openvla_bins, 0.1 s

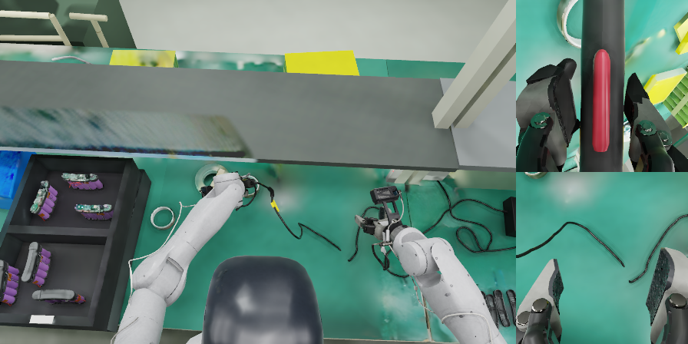R 321 129 1091, -28 -27 92, 96 -12 26, 71. L -68 46 1353, 8 -3 100, -18 -98 -2, 35. Camera 1376, 0 -47 -88

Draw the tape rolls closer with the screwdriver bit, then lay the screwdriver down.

128 128 128 128 128 128 153 127 136 122 119 128 132 0
